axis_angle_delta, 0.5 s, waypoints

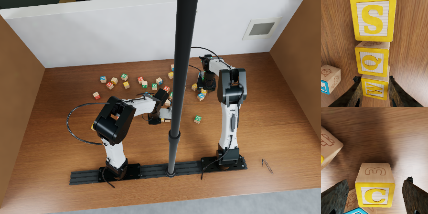R 439 -252 27, 1 0 -100, -14 -99 0, 56. L 277 62 29, 20 0 -98, -98 0 -20, 32. Camera -172 47 920, 51 -2 -86, -8 -100 -2

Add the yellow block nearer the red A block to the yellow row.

right position: -0.1 0.1 -0.2; rotation: 0.60 -0.21 0.77 0.5; gripper: 4.6
left position: -0.1 0.1 0.0; rotation: -0.34 -0.51 0.79 0.7; gripper: 4.7
